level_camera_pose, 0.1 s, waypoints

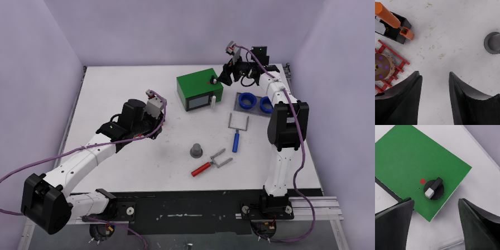R 156 760 720, -76 41 50, 54 -2 84, 58. L -123 778 456, 45 64 62, 81 0 -58, 38. Camera 941, 0 86 51, 100 0 0
R539690430424541550554498584058 L469695364545564562581500442038

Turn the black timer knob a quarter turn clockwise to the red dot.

R539691429423542549554499584058 L470694365545562564581500442038
